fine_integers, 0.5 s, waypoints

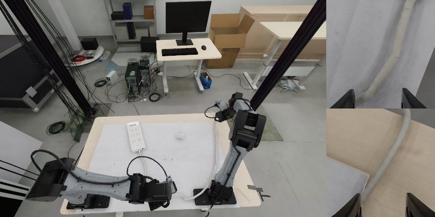R 448 -450 53, 33 18 -92, 39 -92 -4, 44. L 7 -44 48, 9 -33 -94, -93 -35 3, 45. Camera -104 -65 803, 66 0 -75, -2 -100 -1
44813,-44963,5308,-29162,-5794,-5620,4385,733,-4375,4806,23865,-16364,3855,4522

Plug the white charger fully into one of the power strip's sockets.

39013,-39814,10945,-29176,-3811,-9149,6046,6487,-2433,11434,26203,-13139,4344,6537
